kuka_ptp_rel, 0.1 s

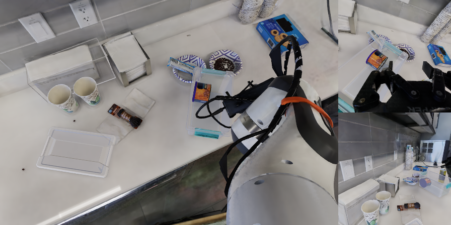R joints -31 -13 -6 -148 107 152 28, 466 -281 224, 85 -4 -53, 15 -94 31, 72. Camera 159 14 863, 39 -8 -92, -20 -98 0

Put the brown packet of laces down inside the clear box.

PTP_REL {A1 2.10, A2 1.01, A3 0.07, A4 1.04, A5 -4.84, A6 -0.76, A7 -3.16}
GRIP(71.5)
